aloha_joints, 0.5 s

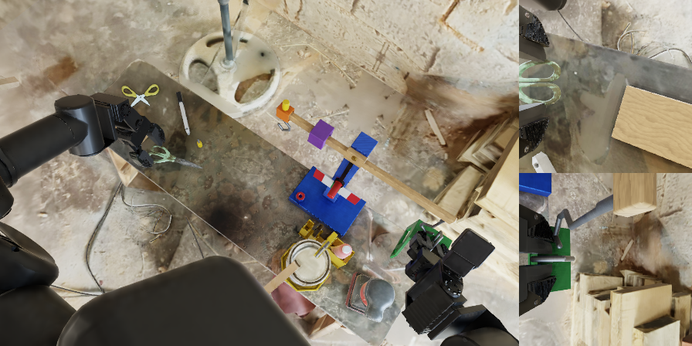R joints -20 -52 47 -113 -82 22 -54, 482 -224 211, 70 -3 -72, -4 -100 0, 12. L joints 178 122 160 -67 165 1 56, 310 519 62, 6 -16 -98, 96 27 2, 48. Camera 148 18 995, 29 21 -93, 58 -81 0
[3.106, 2.134, 2.787, -1.161, 2.888, 0.019, 0.970, 0.58, -0.355, -0.906, 0.819, -1.964, -1.425, 0.388, -0.936, 0.15]

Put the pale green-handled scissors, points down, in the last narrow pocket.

[3.099, 2.082, 2.733, -1.183, 2.926, 0.113, 0.954, 0.45, -0.348, -0.926, 0.811, -1.965, -1.430, 0.381, -0.919, 0.00]
